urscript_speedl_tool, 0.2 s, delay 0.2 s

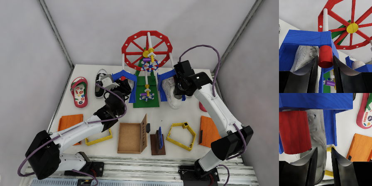R 243 681 481, 13 80 58, 99 -14 -2, 25. L -68 631 504, -6 -1 100, 83 -56 5, 26. Camera 931, 2 82 57, 100 -3 0

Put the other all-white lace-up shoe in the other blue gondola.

speedl(in_tool([0.032, 0.003, -0.113, 0.01, -0.02, 0.01]), a=5) # right
rq_move(179) # right
speedl(in_tool([0.000, 0.000, 0.000, 0.00, 0.00, 0.00]), a=5) # left
rq_move(255) # left
